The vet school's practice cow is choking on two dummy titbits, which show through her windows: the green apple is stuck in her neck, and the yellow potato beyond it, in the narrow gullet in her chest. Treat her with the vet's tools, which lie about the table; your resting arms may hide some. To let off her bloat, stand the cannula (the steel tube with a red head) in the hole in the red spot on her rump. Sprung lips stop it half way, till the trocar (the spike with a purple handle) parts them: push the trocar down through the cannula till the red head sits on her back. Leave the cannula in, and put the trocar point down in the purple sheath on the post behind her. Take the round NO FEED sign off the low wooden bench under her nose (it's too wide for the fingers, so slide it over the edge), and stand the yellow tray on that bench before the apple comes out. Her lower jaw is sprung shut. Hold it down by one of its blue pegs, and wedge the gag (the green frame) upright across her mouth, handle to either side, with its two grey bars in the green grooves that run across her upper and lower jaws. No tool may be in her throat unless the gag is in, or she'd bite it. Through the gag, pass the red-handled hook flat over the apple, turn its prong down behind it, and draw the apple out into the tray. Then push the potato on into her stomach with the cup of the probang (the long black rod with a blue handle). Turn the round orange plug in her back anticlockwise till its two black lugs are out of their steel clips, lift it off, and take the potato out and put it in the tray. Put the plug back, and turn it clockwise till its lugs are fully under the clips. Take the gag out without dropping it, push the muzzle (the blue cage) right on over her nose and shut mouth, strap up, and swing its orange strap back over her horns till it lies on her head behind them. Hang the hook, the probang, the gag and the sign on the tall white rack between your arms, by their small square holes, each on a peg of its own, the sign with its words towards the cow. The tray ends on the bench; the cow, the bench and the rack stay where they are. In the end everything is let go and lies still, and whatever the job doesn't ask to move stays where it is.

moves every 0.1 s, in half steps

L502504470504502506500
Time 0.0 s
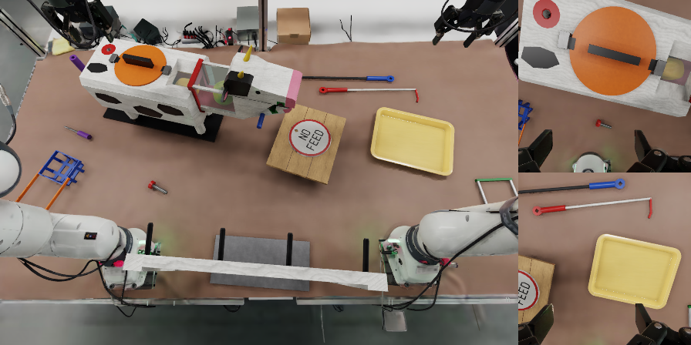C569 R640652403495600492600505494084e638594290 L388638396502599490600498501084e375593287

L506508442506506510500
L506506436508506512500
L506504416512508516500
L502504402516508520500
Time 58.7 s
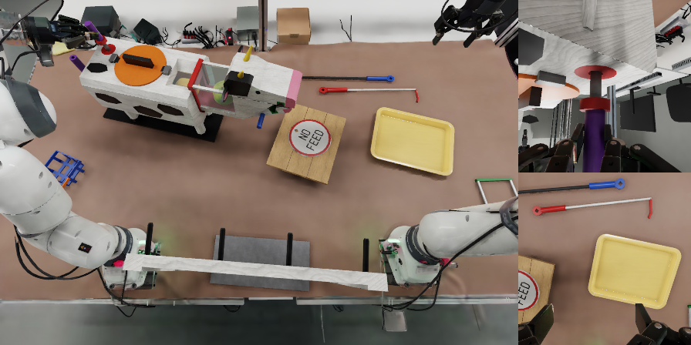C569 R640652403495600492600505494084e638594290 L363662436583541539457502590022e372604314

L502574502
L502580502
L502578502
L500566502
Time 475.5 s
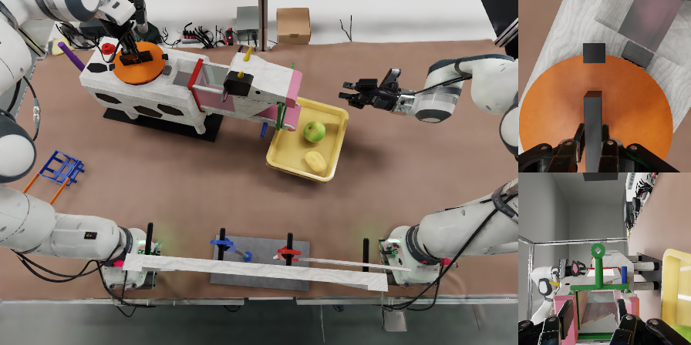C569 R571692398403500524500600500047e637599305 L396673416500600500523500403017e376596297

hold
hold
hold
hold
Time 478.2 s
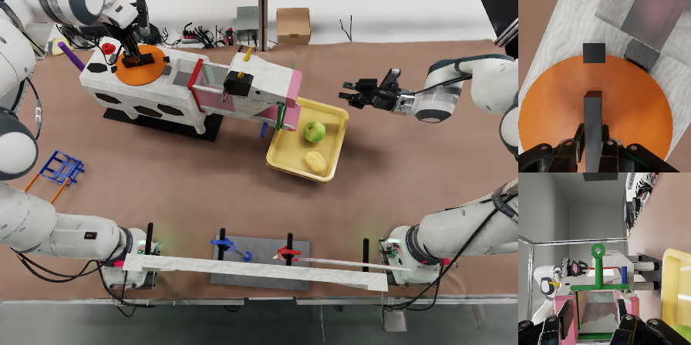C569 R571692398403500524500600500047e637599305 L396676417500600500522500403017e376596298

L500512496500516500490
L500510496500526500490
L502510496498532500490
L502510496498534500490
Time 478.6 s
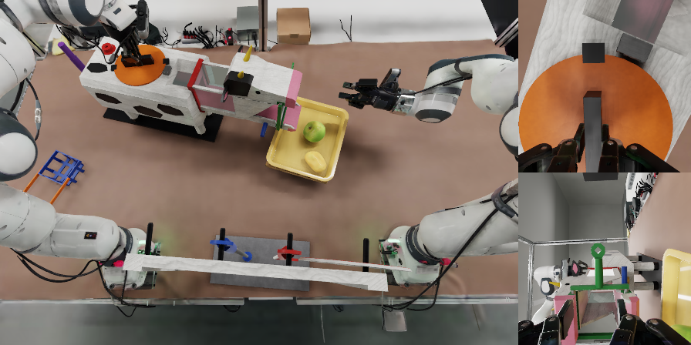C569 R571692398403500524500600500047e637599305 L396676417499600500511500401017e376596298

L502510496498534500490
L502508496498536498490
L502508496498536498490
L502508496498532498490
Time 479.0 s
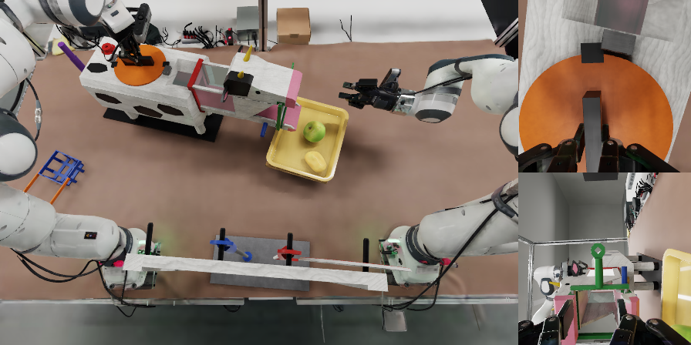C569 R571692398403500524500600500047e637599305 L396677416499600500494500400017e376596298

L502508496498526498490
L502508496498522498490
L502508498498522498490
L502508498498522498490
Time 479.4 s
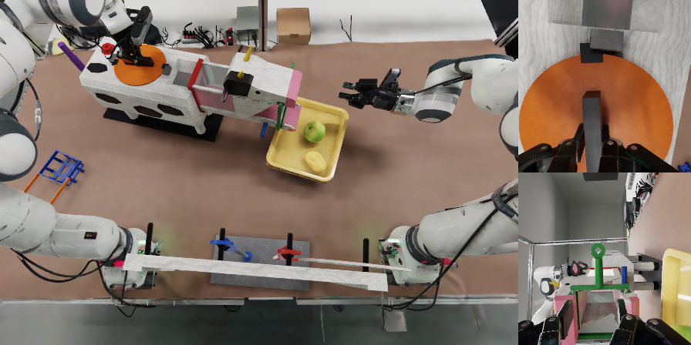C569 R571692398403500524500600500047e637599305 L396677416498600501483500401017e376596297

L502508498498522498490
L502508498498522498490
L502506498498522496490
L502506498498520496490
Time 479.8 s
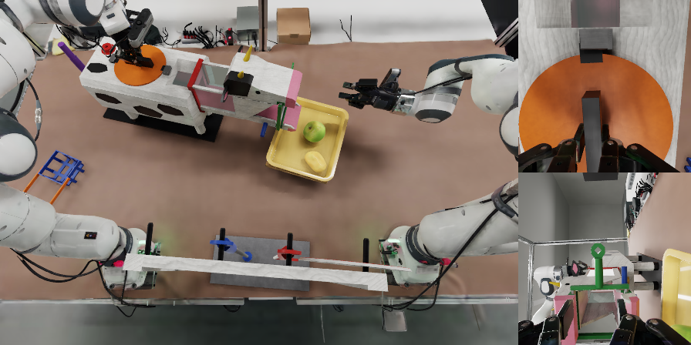C569 R571692398403500524500600500047e637599305 L396677416498600501474500404017e376596297

L502506498498520496490
L502506498498514496490
L502506498498510496490
L502506498498508496490
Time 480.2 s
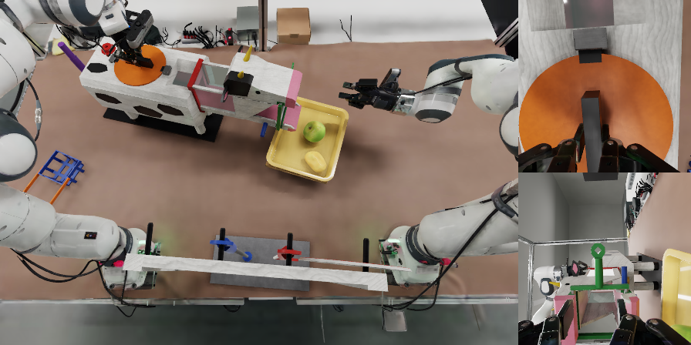C569 R571692398403500524500600500047e637599305 L396677416498600501470500405017e376596297

L502506498498508496490
L502506498498508496490
L502506498498508496490
L502506498498506496490
L502506498498506496490
L502506498498506496490
L502506498498506496490
R476500506 L502506498498506496534
R450500512 L502506498498506496534
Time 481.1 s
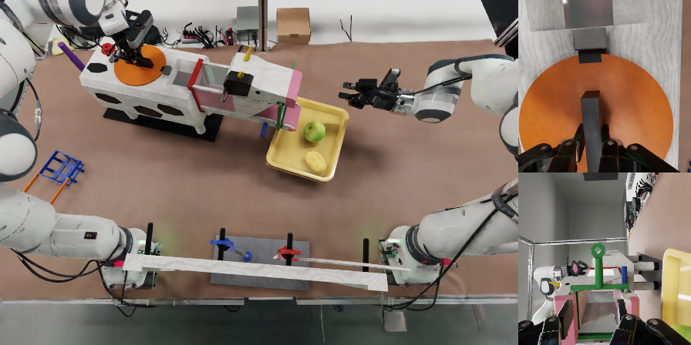C569 R570692398403500524499600500047e636599305 L396677416498600501468500405022e376596297

R424500520 L502476498498506496534
R406502526 L504446496496504496523
R424506524 L506444496496500496512
R430508526 L514424486494498498500
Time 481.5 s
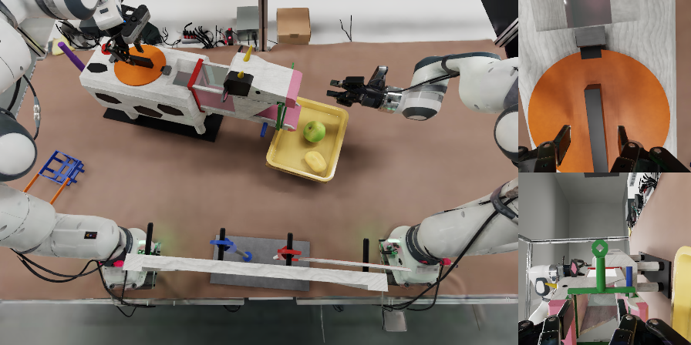C569 R558690399403500524500600500047e633599306 L395672417498600502466501406051e376596297

R438512530 L520416478492496498500
R440514532 L524412472490494498500
R436516532 L534412460486490500500
R432516532 L544416450484484502500
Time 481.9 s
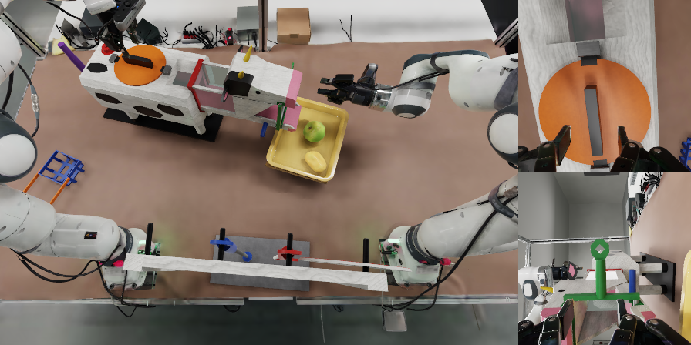C569 R550690401403500524500600500047e631600307 L397660414498600498467498406051e377596297

R430516532 L552420444480482502500
R446516528 L544442456484484502500
R452514526 L546448454484484504500
R458514526 L550454450480482506500
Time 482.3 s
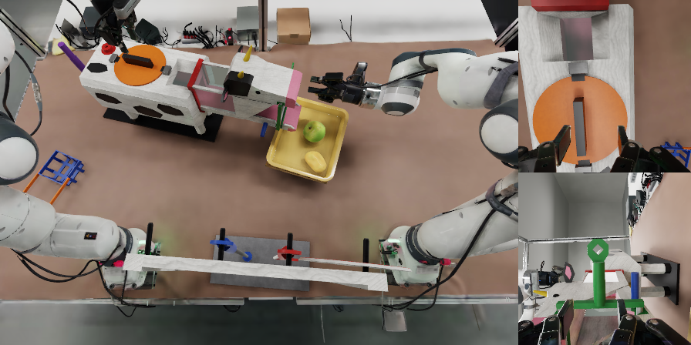C569 R542690403403500524500600500047e628602309 L402650406497600491473491404051e378596297

R456514526 L556450442478480508500
R462514524 L550458454480482508500
R472514520 L552460452480482510500
R484514518 L550464446480480512500
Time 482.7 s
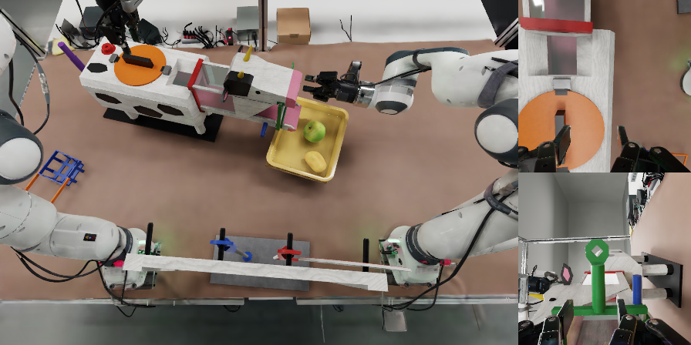C569 R538690404403500523500600500047e627603311 L409644398495598482480482404051e380597299

R490514516 L554462436478478514500
R494512514 L546468448482482512500
R494512512 L546470444482482514500
R494508510 L546474438480480516500
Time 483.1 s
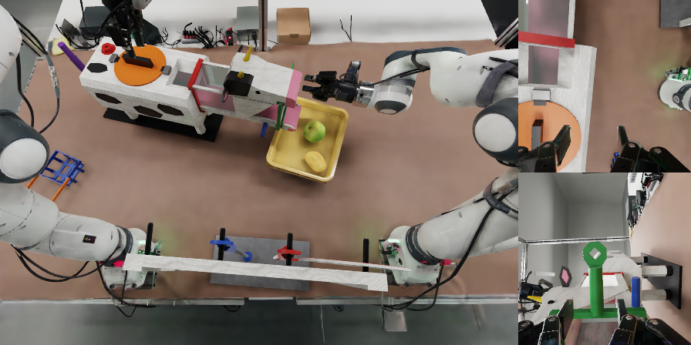C569 R538691405403500524500600500047e627603311 L415639389492596474489473404051e382598301

R494508508 L552474426478478520500
R494506508 L546478440482482518500
R494506508 L550480440484484518500
R494508508 L552482436484482520500
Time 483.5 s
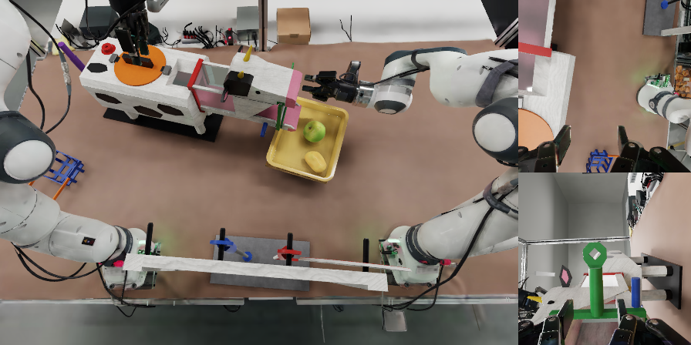C569 R538691405403500524500600500047e627603312 L422636379487593465499464407051e384599302

R494508508 L556480426484480522500
R494508508 L548484440486482518500
R494508508 L554488438488484520500
R494508508 L558490436488482522500
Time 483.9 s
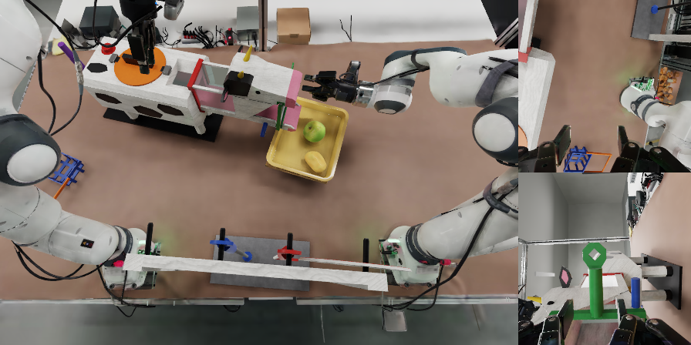C569 R537691406403500524500600499047e627603312 L428635370482589459509460409051e387599302

R494506506 L568492426488480524500
R496504504 L560494440488484520500
L566500442492484518500
L570506442494484518500
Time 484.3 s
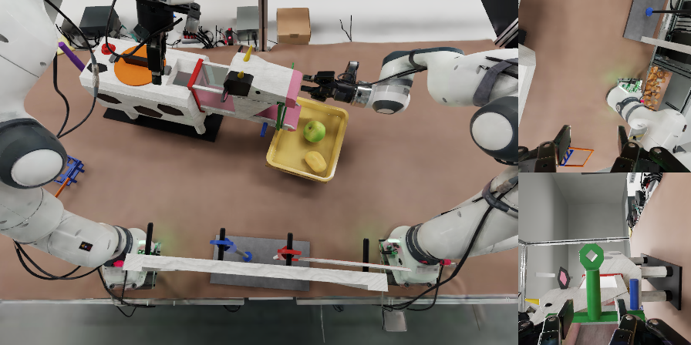C569 R537692406403500524500600499047e626604313 L436635362477586455518459411051e390600303

L578508438494482518500
L568506444494484514500
L572514446496484514500
L574520450498482512500
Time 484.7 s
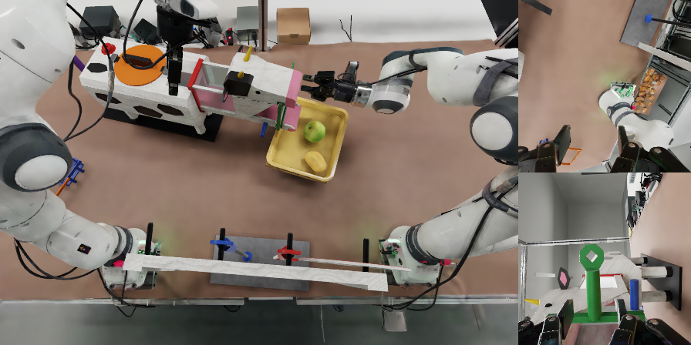C569 R537692406403500524500600499047e626604313 L445637355473585454527461412051e394601303

L584526450500482512500
L574524458502484510500
L576532460504484508500
L580538462506484506500
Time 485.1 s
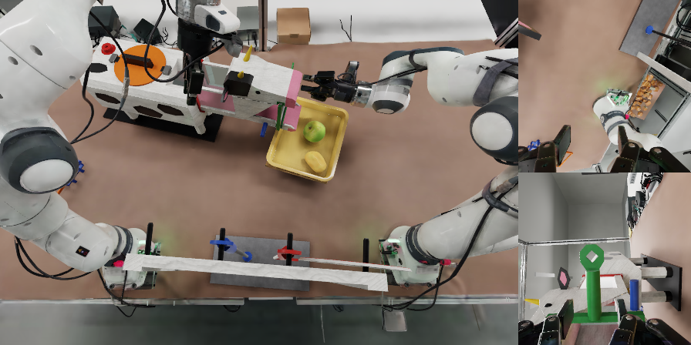C569 R537692406403500524500600499047e626604313 L455640351472585455534465413051e397602303

L586544462508482506500
L572536464506484506500
L572540466508484504500
L576544470510482502500
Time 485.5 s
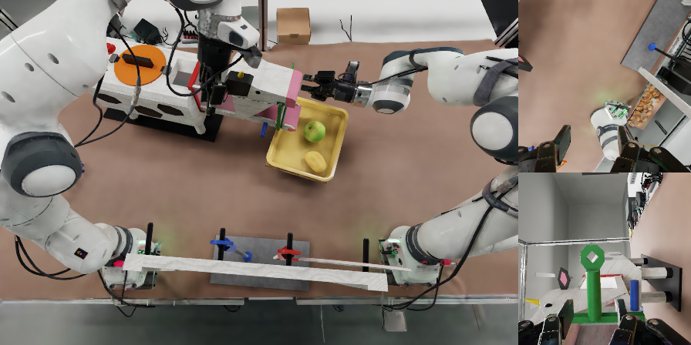C569 R537692406403500525500600500047e626604313 L466646348473587458540470413051e400603302

L582552470512480502500
L566544472510484504500
L568546474512482502500
L570550478516482502500
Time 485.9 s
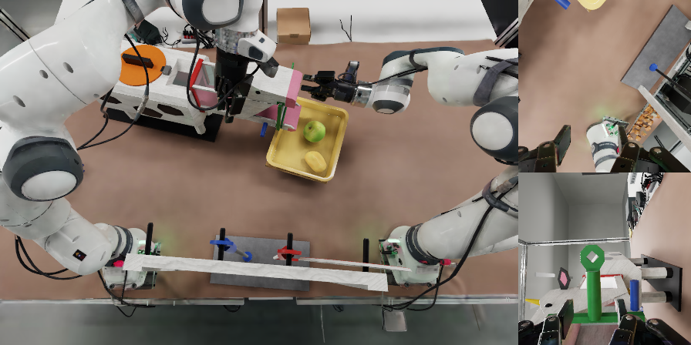C569 R537692406403500525500600500047e626604313 L478654346478590463547477415051e402603301

L576558482520478502500
L560548484518482504500
L558552488522482504500
L560556494524480502500
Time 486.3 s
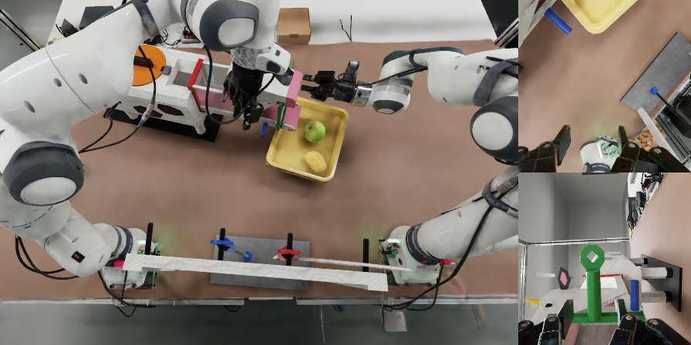C569 R537692406403500525500600500047e626604313 L487660345482593469552482417051e403603299

L568562496528478500500
L546548494522482502500
L546552494526482502500
L548556498532478500500
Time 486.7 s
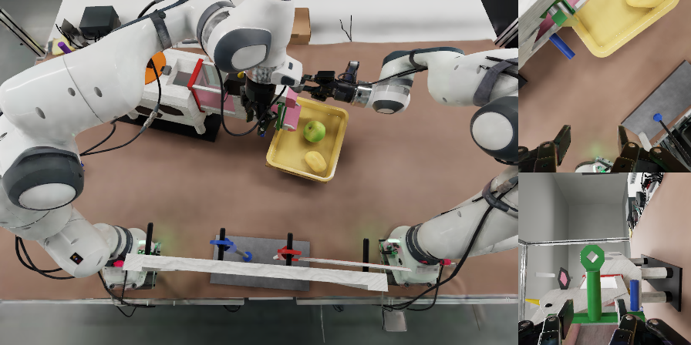C569 R537692406403500525500600500047e626604313 L496668345486597479559491420051e404603298

L544550498530478500500
L542556496534476500500
L540558498540474498500
L536558502548472496500
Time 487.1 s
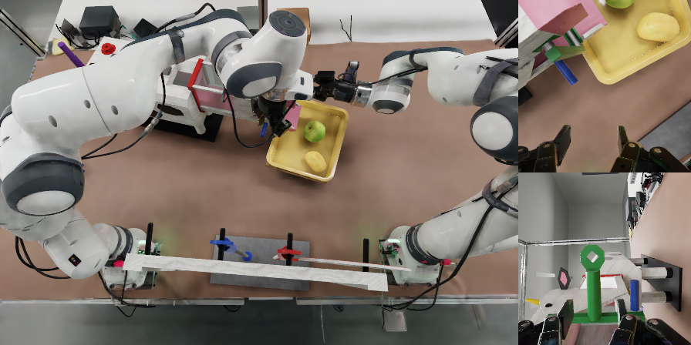C569 R537692406403500525500600500047e626604313 L507678348491599496568504427051e406603295

L530558498550472496500
L514550496552472496500
L504542498552472494500
L490534500552474494500
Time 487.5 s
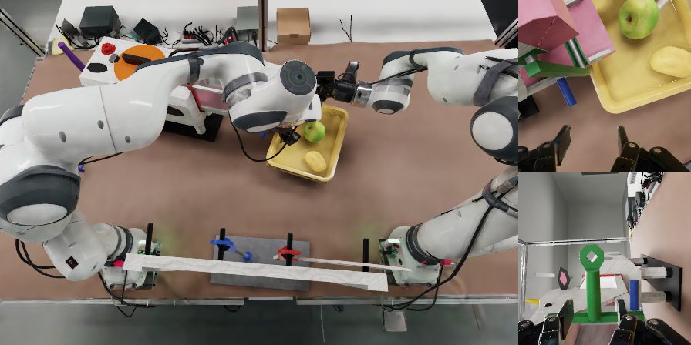C569 R537692406403500525500600499047e626604313 L513686349493597521577519439051e406601291

L480528502554474492500
L470522502554474492500
L464518502554476490500
L460514502554476490500
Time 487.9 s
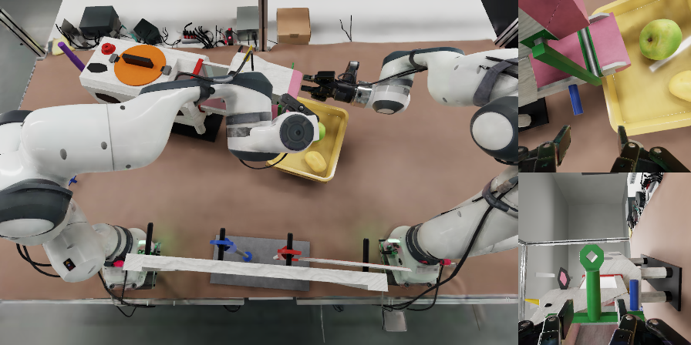C569 R537692406403500525500600499047e626604313 L511691350492589546583531454051e405600287

L458512502554478488500
L456520514552480488500
L458526522546482488500
L462524526538484490500
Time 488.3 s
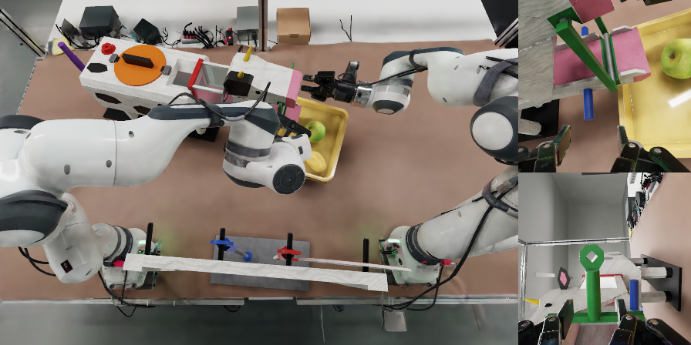C569 R537692406403500525500600499047e626604313 L507695351492575565588537469051e404599284

L470522528524488492500
L480516528514490494500
L488512526508494496500
L494512524506496496500
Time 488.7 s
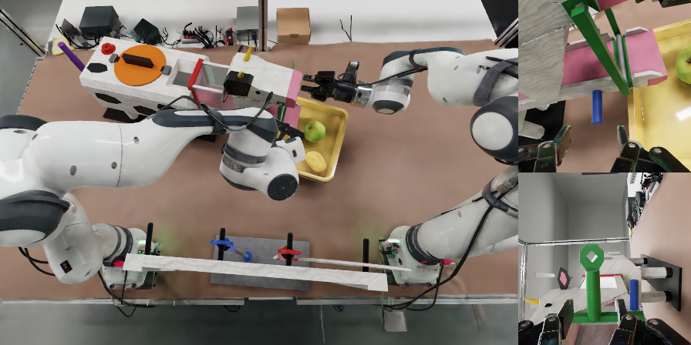C569 R537692406403500525500600499047e626604313 L504698354491571570589537474051e404599284

L498514522506496496500
L498516520506496496500
L498518518506496496500
L500518518504496496500
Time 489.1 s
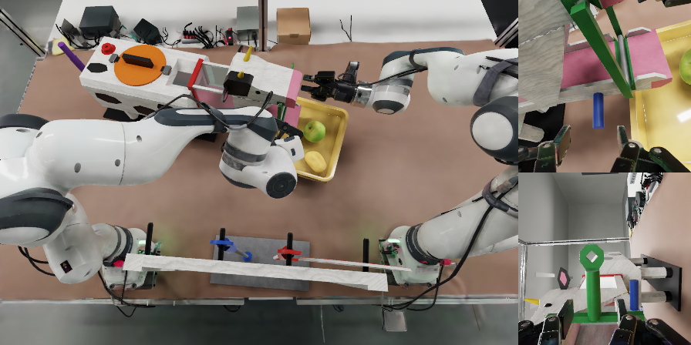C569 R537692406403500525500600500047e626604313 L503699357491571570589537474051e405599285

L500514514504496496500
L500510512504496496500
L500506510504496496500
L500502508504496496500
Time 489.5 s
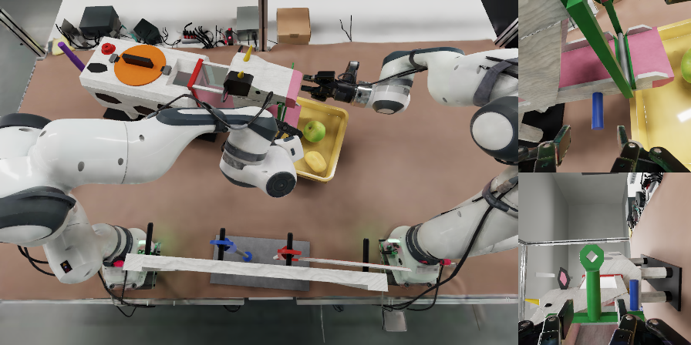C569 R537692406403500525500600500047e626604313 L503701357491571570589538474051e405599285

L500502508504496496500
L500502508504496496500
L500502508504496496500
L500502508504496496500
L500504508504496498500
L502504504
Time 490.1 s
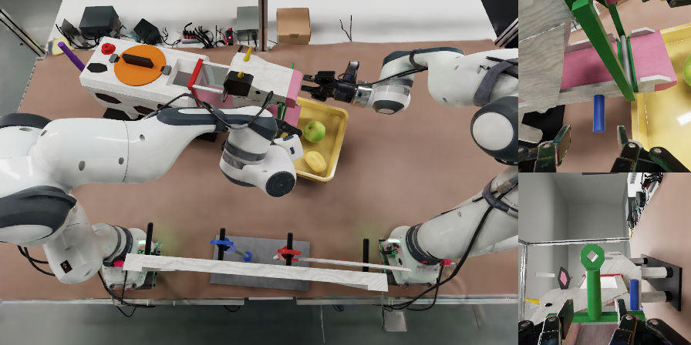C569 R537692406403500525500600500047e626604313 L503701358491570571590537476051e405599285

hold
hold
L504498498
L504496498
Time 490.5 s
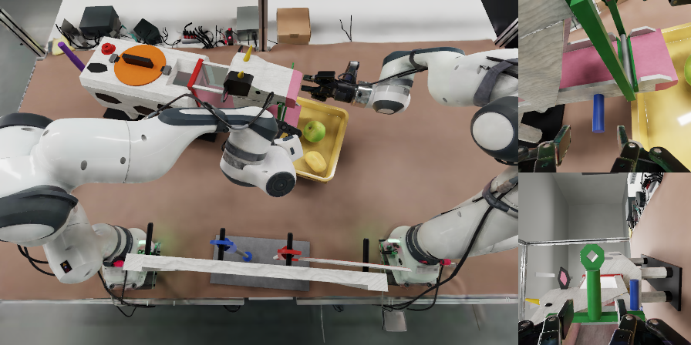C569 R537692406403500525500600500047e626604313 L503701358490570571590537476051e406600286

L502496498
L502498500
hold
L500498504
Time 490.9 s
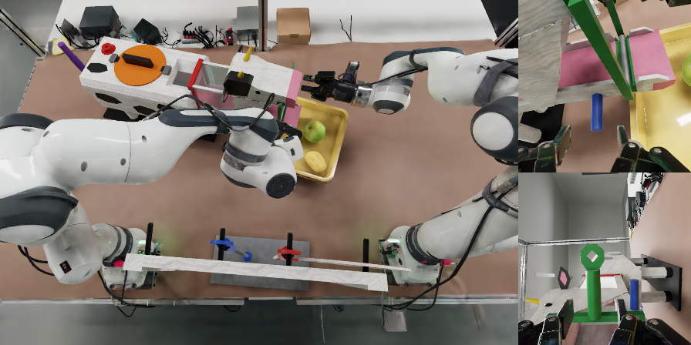C569 R537692406403500525500600500047e626604313 L503701358491570571590536476051e406600285

L500498504
hold
hold
hold
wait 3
